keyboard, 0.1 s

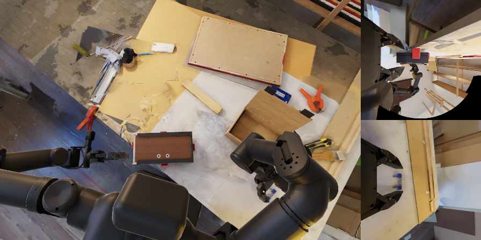R 425 935 -71, 49 71 -51, -72 0 -69, 80. L -244 913 101, 100 0 3, 0 -100 0, 62. Camera 957, 1 96 29, 100 -1 0

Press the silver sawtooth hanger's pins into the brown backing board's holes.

R> f1 s1 L> x1
